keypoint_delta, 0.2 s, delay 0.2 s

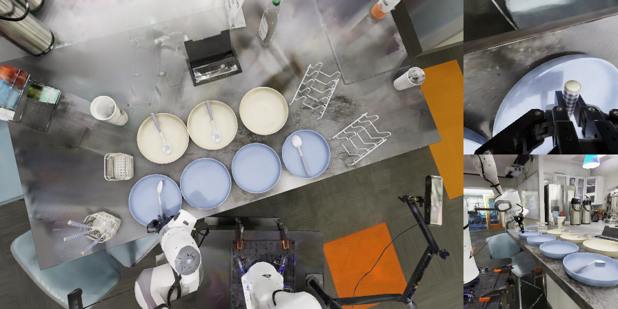R -220 929 -163, -42 89 16, -91 -39 -16, 15. Camera 988, 6 99 9, 100 -6 0

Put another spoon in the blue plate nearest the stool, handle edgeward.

R487520503484493497511505500
